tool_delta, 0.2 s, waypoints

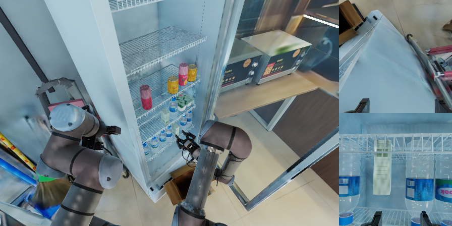R 64 941 681, -60 0 80, -80 0 -60, 54. L -284 594 439, -2 88 48, -100 -2 0, 87. Camera 1666, 0 73 68, 100 1 0

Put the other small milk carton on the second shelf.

R506464503503500501499
